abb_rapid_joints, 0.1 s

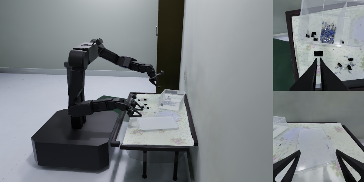R joints 5 5 -1 -106 -4 0 32, 438 -217 105, 93 1 -37, 2 -100 1, 99. L joints 49 -42 -60 90 59 32 -66, 529 272 143, 42 -2 -91, -11 -99 -3, 9. Camera 598 -1754 828, -12 93 -34, 99 12 0
T_ROB_R: MoveAbsJ [5.4,4.6,-0.7,-105.8,-4.0,-0.2,32.3], vmax, fine, tool0;
T_ROB_R: g_MoveTo 99.2;
T_ROB_L: MoveAbsJ [49.5,-41.9,-60.0,89.8,59.2,32.1,-66.2], vmax, fine, tool0;
T_ROB_L: g_MoveTo 8.6;

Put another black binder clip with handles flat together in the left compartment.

T_ROB_R: MoveAbsJ [5.6,4.6,-0.8,-105.5,-4.1,-0.1,31.8], vmax, fine, tool0;
T_ROB_L: MoveAbsJ [52.5,-39.1,-60.0,80.0,61.7,23.6,-66.7], vmax, fine, tool0;
T_ROB_L: g_MoveTo 3.3;
